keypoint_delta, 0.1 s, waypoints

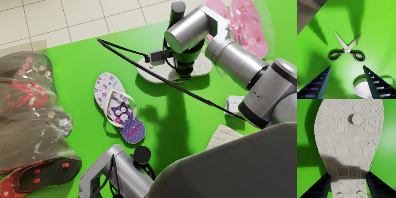R 107 895 384, -6 100 3, -10 -4 99, 69. L -43 877 33, 0 100 0, -91 0 42, 73. Camera 926, 0 96 29, 100 0 0

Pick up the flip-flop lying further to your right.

R500490500496498540504502460 L500499501505501497497500502
